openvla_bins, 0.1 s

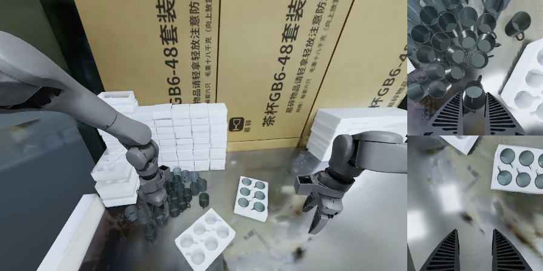R 389 312 606, 1 83 55, 22 -54 81, 75. L -188 334 702, 0 84 55, 92 21 -33, 50. Base. Camera 778, 0 -84 -55

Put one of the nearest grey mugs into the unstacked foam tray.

128 128 128 128 128 128 158 129 128 127 129 131 131 96 128 128 128
